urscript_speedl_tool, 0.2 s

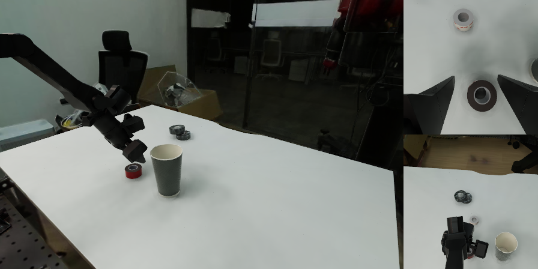R -207 375 628, 38 87 32, 66 -1 -75, 65. Camera 432, 0 43 90, 100 -1 0

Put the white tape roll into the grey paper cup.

speedl(in_tool([0.126, -0.051, 0.062, 0.20, -0.02, -0.31]), a=5)
rq_move(61)
